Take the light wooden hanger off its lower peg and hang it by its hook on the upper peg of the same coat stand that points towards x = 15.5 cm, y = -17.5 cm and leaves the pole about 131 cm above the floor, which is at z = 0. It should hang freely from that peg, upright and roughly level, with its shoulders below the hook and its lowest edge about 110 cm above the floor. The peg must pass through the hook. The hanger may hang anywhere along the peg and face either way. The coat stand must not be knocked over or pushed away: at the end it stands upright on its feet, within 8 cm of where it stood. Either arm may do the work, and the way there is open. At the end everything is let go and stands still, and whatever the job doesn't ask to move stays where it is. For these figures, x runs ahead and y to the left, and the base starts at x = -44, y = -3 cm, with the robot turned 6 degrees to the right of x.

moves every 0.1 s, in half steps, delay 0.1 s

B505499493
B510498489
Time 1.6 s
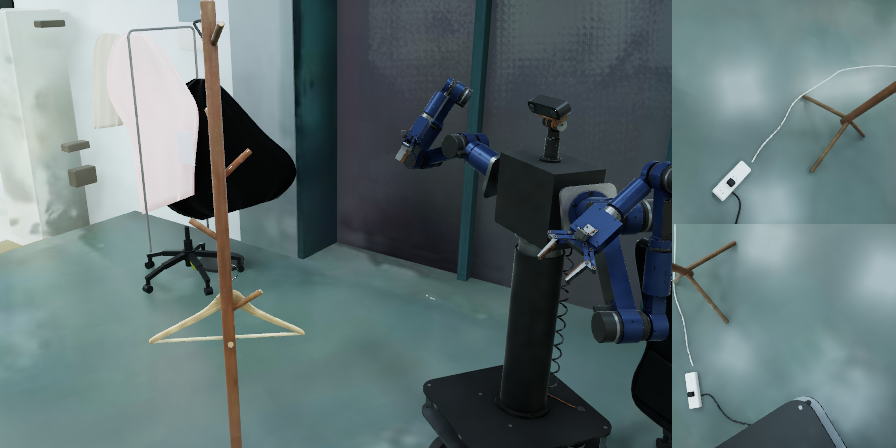C520 R555654846446582481523536590075 L618653596426562475444462574075 E500528

B514498486
B518497483
B519497483
B519496482
B519496482
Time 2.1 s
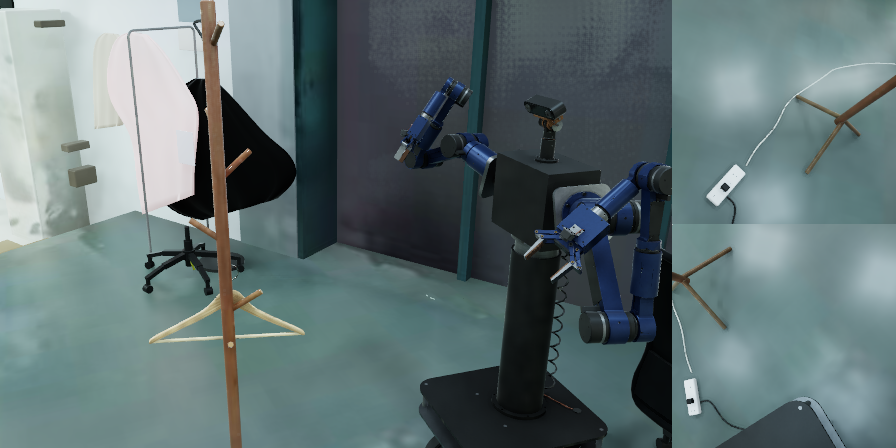C520 R554654848445582483526536590075 L609653597425562478447462576075 E500528

B519496482
B519497482
B519497482
B519497482
B519496483
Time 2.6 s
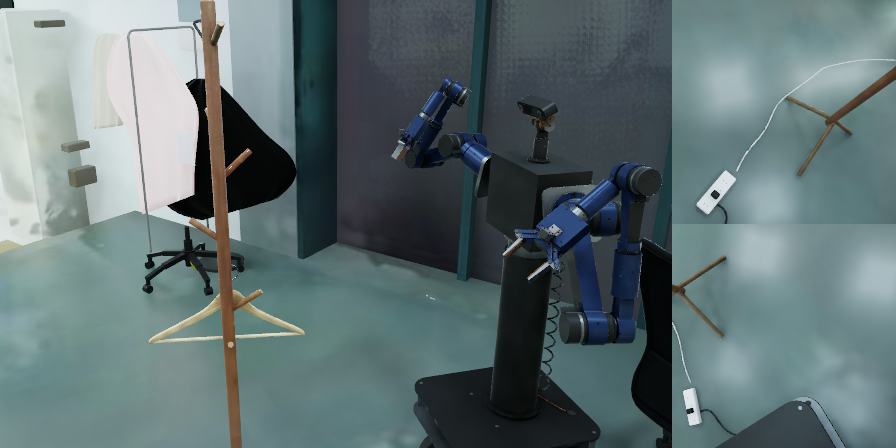C520 R553654851445582485530536588075 L596653598424562481450462578075 E500528

B519496483
B519496483
B519497483
B519497482
B519497482
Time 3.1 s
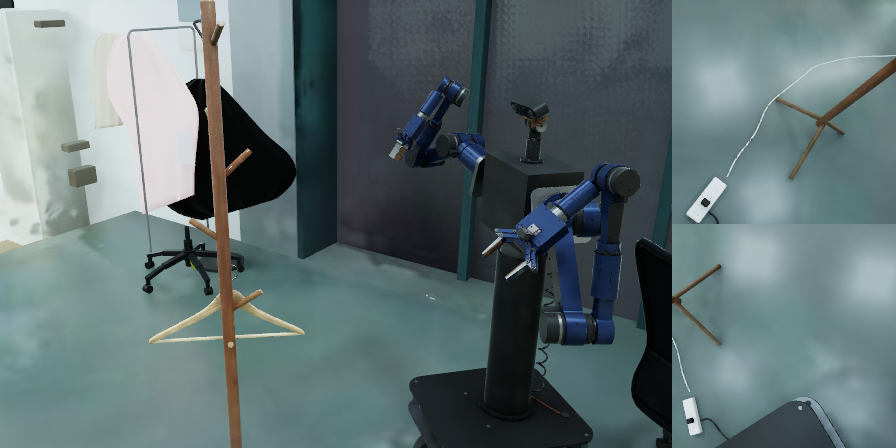C520 R551654855444582487533536587075 L584653600423562484453462580075 E500528

B519496482
B519496482
B519496482
B519497482
B519497482
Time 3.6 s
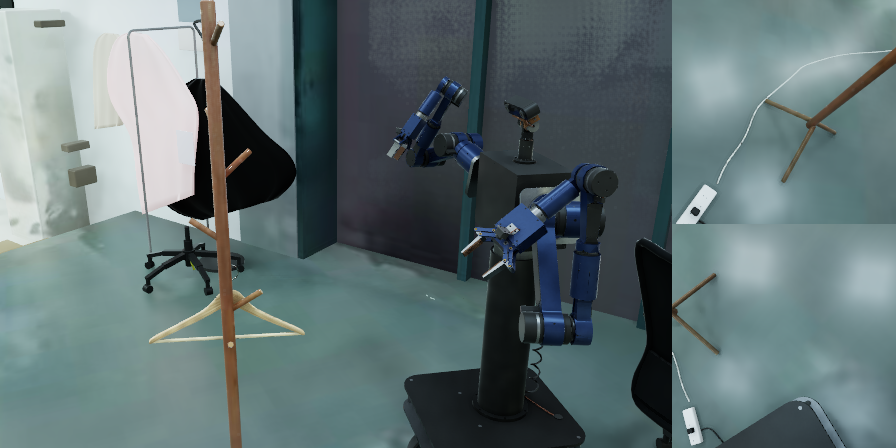C520 R550654858444582490537536586075 L572653602423562488457462582075 E500528

B519497483
B519496483
B519496482
B519496482
B519497482
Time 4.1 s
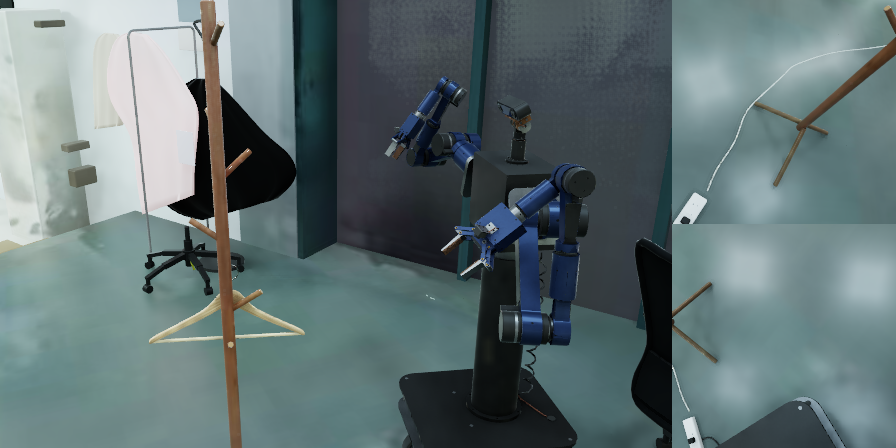C520 R549654862443582492541536584075 L561653605422562491460462584075 E500528

B519497482
B519497483
B519497483
B519497483
B519497482
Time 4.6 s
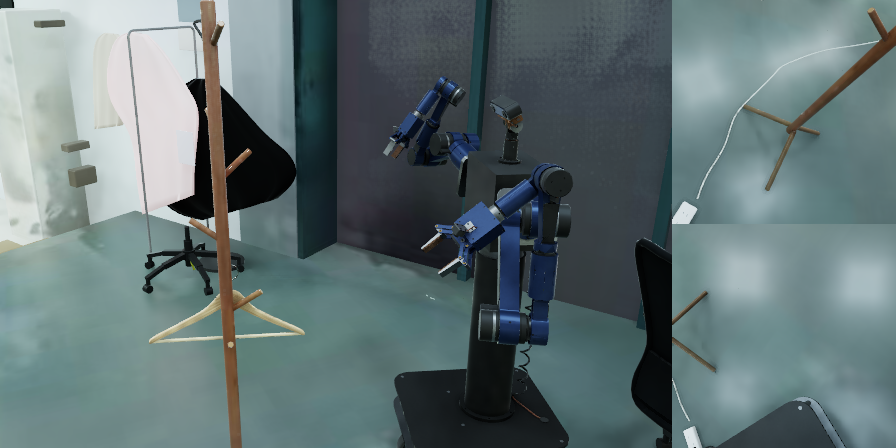C520 R548654865443582494544536582075 L549653608422562494463462585075 E500528

B519496482
B519496482
B519496482
B519497482
B519497482
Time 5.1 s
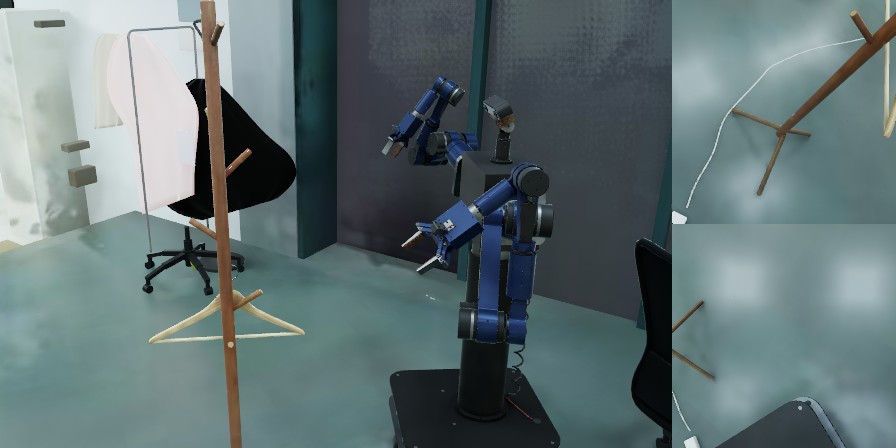C520 R547654869443582497547536580075 L537653612422562497467462587075 E500528

B519497483
B519497483
B519497482
B519497482
B515498487
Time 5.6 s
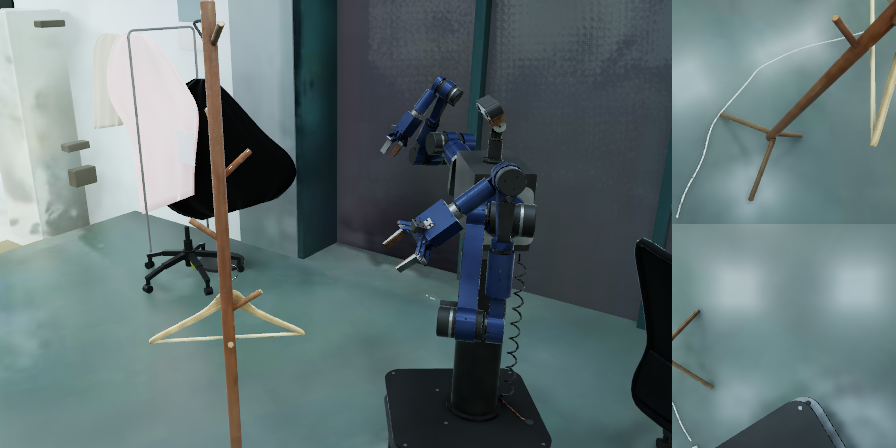C520 R546654872443582499551536578075 L526653616422562501471462588075 E500528

B510498492
B505499496
hold
hold
hold
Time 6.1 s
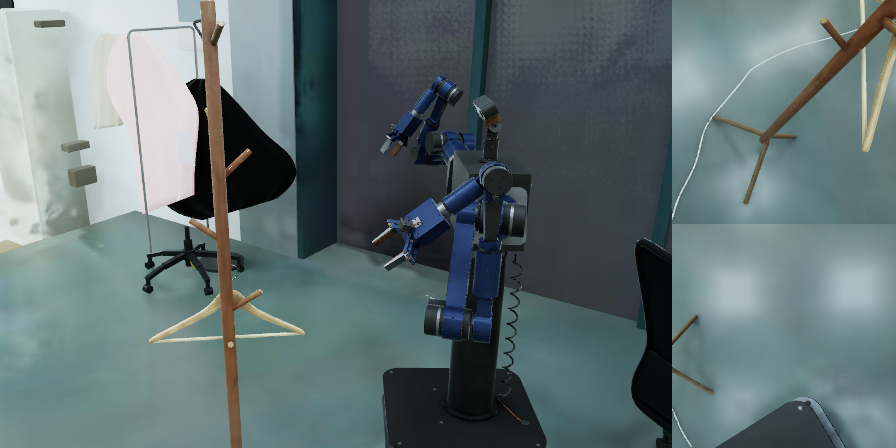C520 R546654874443582500552536577075 L520653618422562502473462589075 E500528

hold
L498502502502496500500
L494504506504490500500
L488512512510478500500
L486520516516470500500
L483526521518464499500
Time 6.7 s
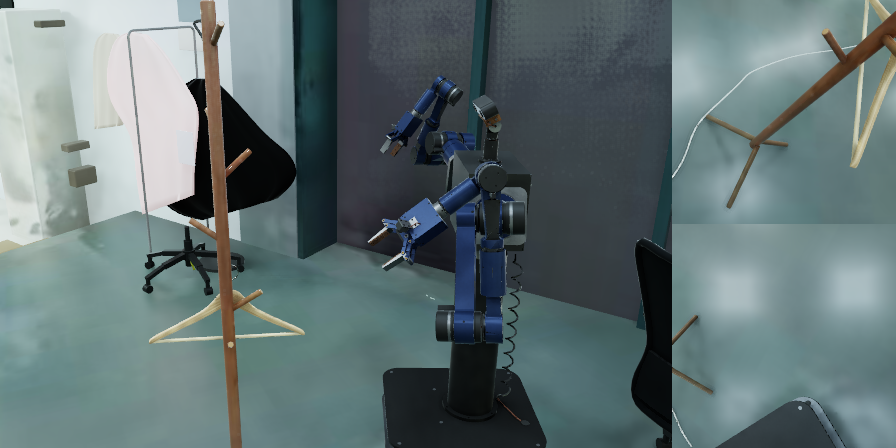C520 R546654874443582500553536577075 L518655620421562497462456581075 E500528

L481528525518460499500
L483530525516462502500
L481528525514464504500
L481526523514468504500
L483524523510472506500
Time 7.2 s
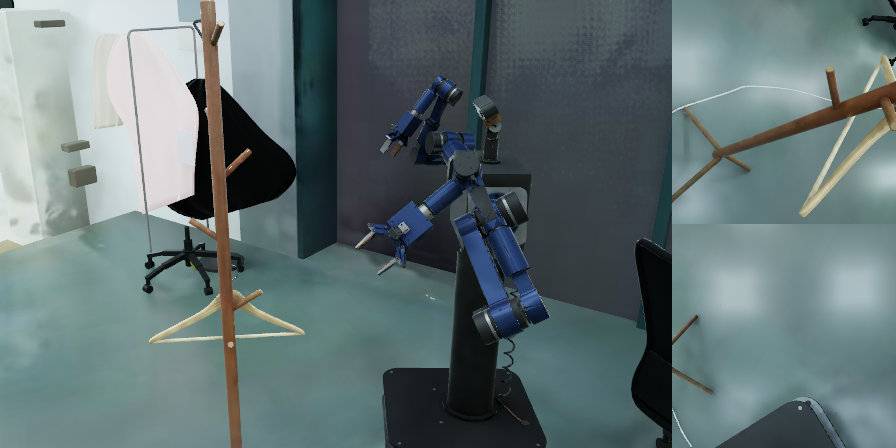C520 R546654874443582500552536577075 L513661627423561481439440552075 E500528

L483524522512472508500
L481522523512474508500
L481522523510474510500
L481522525510474510500
L479524529512476512500
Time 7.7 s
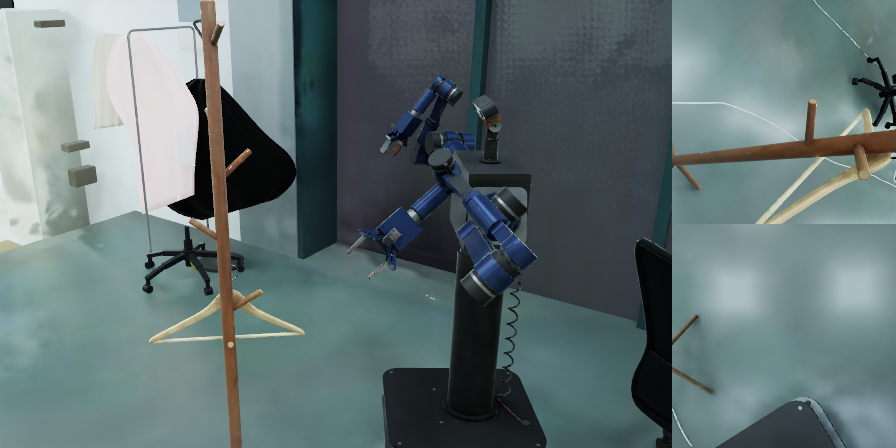C520 R546654874443582500552536577075 L507667633425558468435428523075 E500528

L477526531514476514500
L475530533516474518500
L473532537519472520500
L469538545525472523500
L463542549529470529500
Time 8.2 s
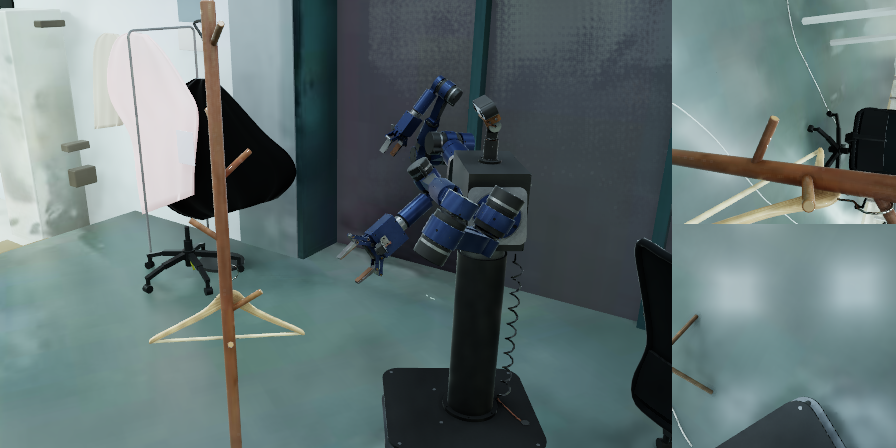C520 R546654874443582500552536577075 L500673641425552458447416491075 E500528

L455552557539470533500
L450560565547470537500
L446564569555472537500
L444566576563474534500
L444564572569476528500
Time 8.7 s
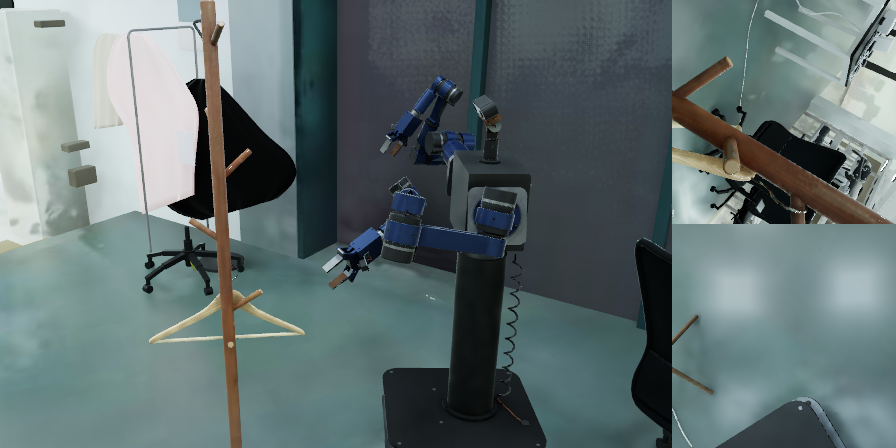C520 R546654874443582500552536577075 L487687657422545457487421441075 E500528

L444564572573480524500
L446560566576478514500
L450558561578478506500
L453544549570478500500
L461540541560480494500
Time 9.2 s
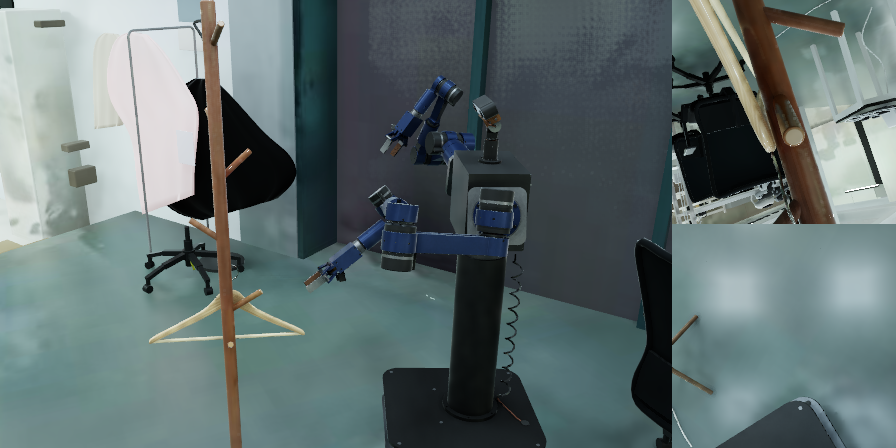C520 R546654874443582500552536577075 L472703676422558478512480403075 E500528

L473524527540484495500
L484514514524490497500
L494506506510496500500
hold
hold
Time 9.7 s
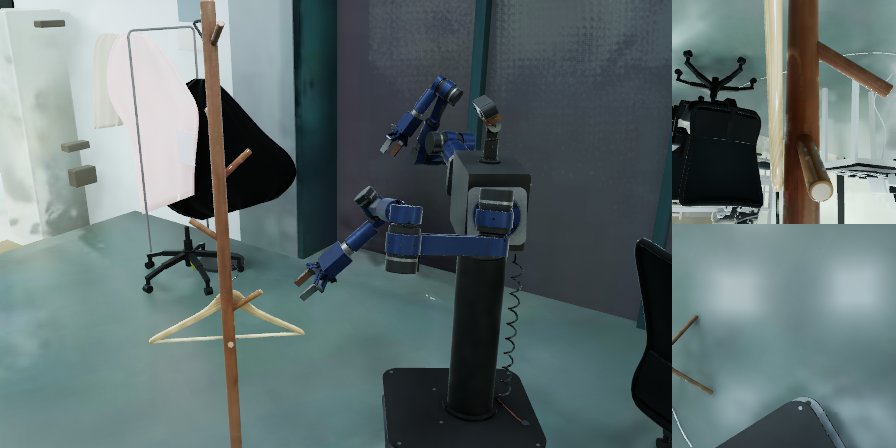C520 R546654874443582500552536577075 L467708682425565487522506403075 E500528

hold
L492508500500500500461
L486514498500500500461
L470532497500500500470
L456546495500500500490
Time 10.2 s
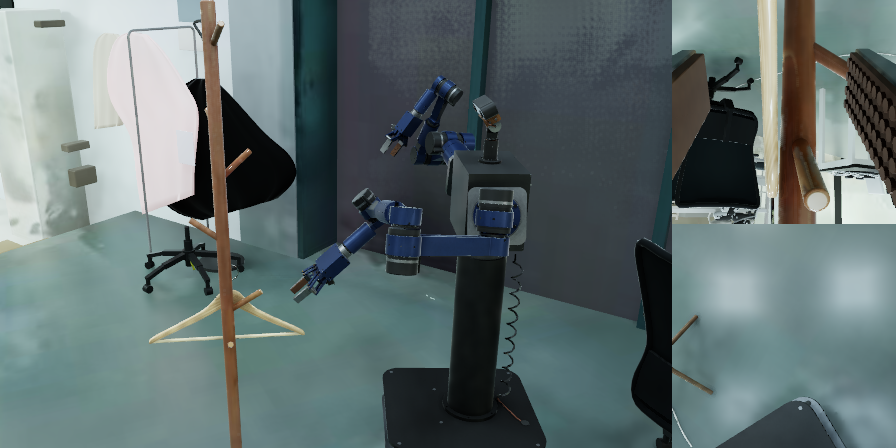C520 R546654874443582500552536577075 L465710681425565487523506403040 E500528

L450552493
L444556494
L450550493
L458542491
L468532493
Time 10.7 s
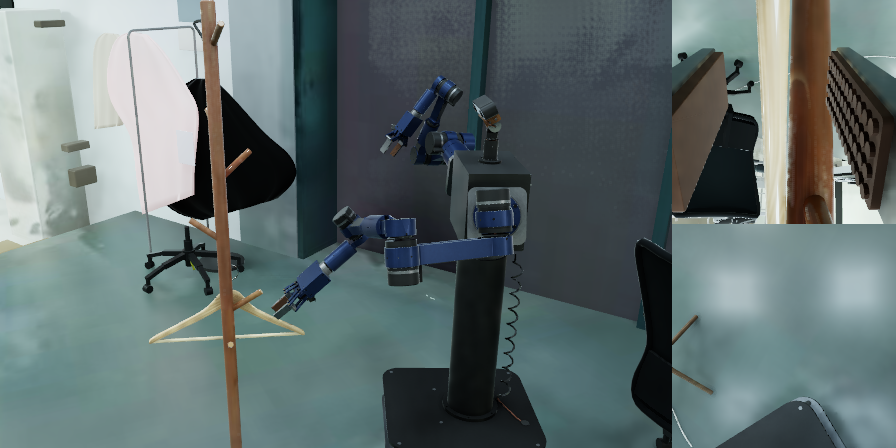C520 R546654874443582500552536577075 L451723680425565487523507403035 E500528

L476526495
L484516498
L492508498
L496502498
hold
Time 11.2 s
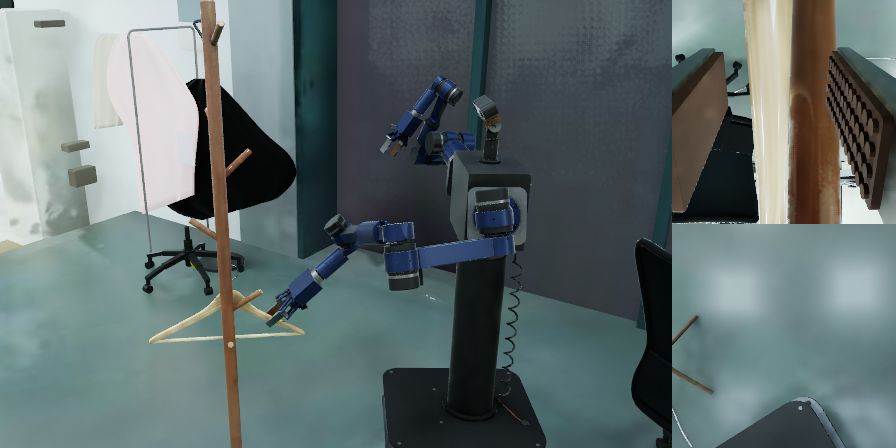C520 R546654874443582500552536577075 L446728679425565487523506403035 E500528

hold
hold
L500500502500502500465
L500500502500502500465
L502500498500500500477
L500500500500500500489
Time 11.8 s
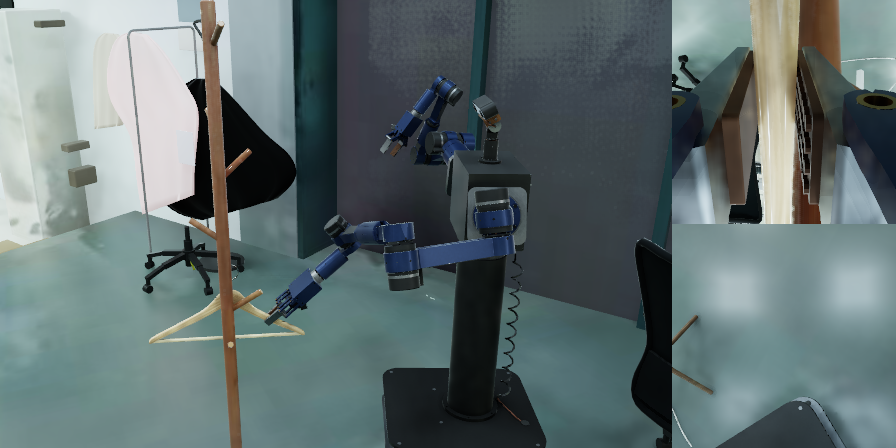C520 R546654874443582500552536577075 L446728679425565488522506403012 E500528

L500500502500500500489
L500500500500500500489
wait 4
L500498500
L498494500
L496488502500502498490
L496484504498504496490
L496476510498506496490
L498470516498506496490
L501464526496506496490
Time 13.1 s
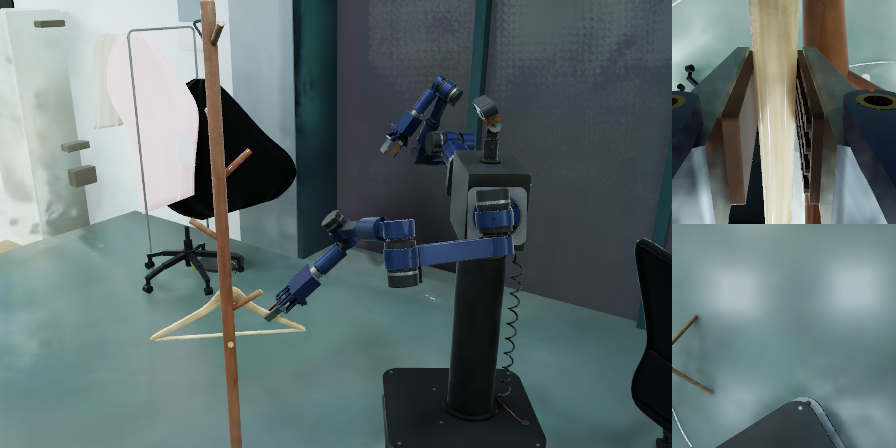C520 R546654874443582500552536577075 L446725681427567489518504402012 E500528

L503462534496508496490
L501458544498508496490
L499458546498506496490
L499454552498506498490
L500452556498506498490
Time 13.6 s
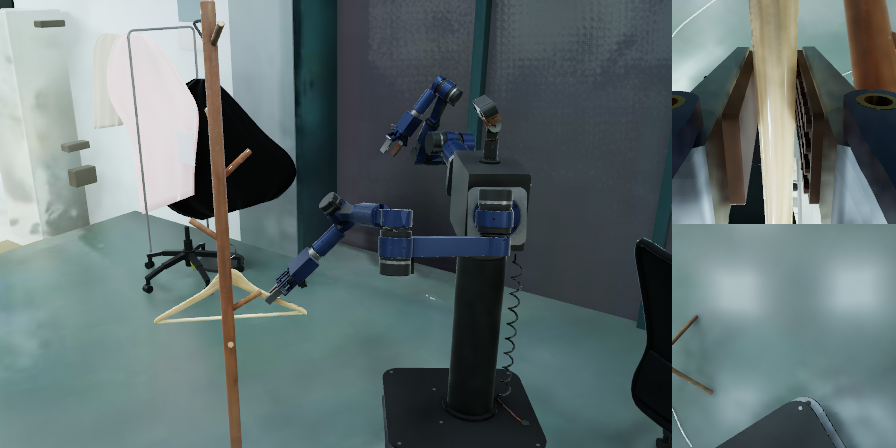C520 R546654874443582500552536577075 L446715691429570492513501401012 E500528

L509440548498514498490
L519428537500522500490
L530414511502530502490
L542408489500536500490
L539408469500534500490
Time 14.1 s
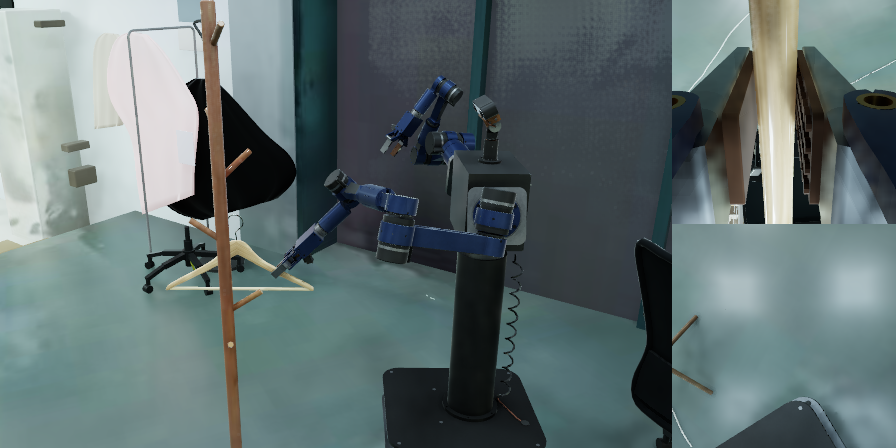C520 R546654874443582501553536577075 L452697700430571505491499400012 E500528

L535414459502532502490
L529424455502528502490
L523430453502524500490
L519438457502522500490
L515442458502520502490
